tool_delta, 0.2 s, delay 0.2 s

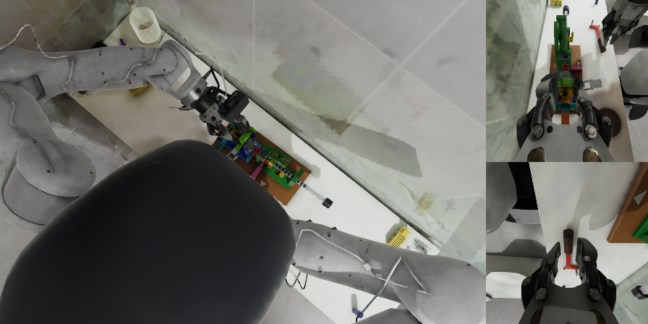R 49 945 -12, -5 100 5, 59 -1 81, 29. L -7 859 226, 68 50 -53, -60 -2 -80, 23. Camera 994, 0 98 18, 100 0 0

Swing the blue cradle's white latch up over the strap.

R528517496496511500501 L499500478500500500499
